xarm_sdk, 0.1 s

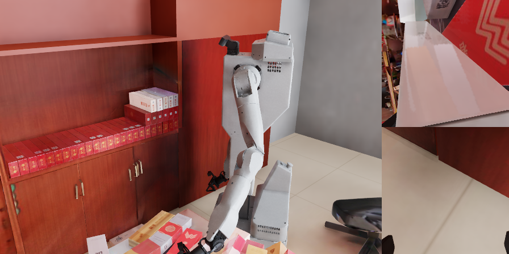R 291 -317 -237, 74 1 -67, 1 -100 0, 89. L 165 957 97, 65 66 -37, -26 -26 -93, 57. Base. Camera -184 1995 1138, 24 -91 -34, -97 -26 0
right.set_servo_cartesian([291.5, -316.7, -236.6, -179.9, -48.0, 0.4])
right.set_gripper_position(842)
left.set_servo_cartesian([165.0, 957.3, 96.8, -111.8, 0.2, -44.7])
left.set_gripper_position(534)
base.move(0.0, 0.0, 0.0)

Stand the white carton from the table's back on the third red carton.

right.set_servo_cartesian([291.3, -316.7, -236.6, -179.9, -48.0, 0.4])
right.set_gripper_position(841)
left.set_servo_cartesian([166.8, 957.5, 111.2, -109.2, 0.2, -44.9])
left.set_gripper_position(405)
base.move(-0.1, 0.0, 0.0)
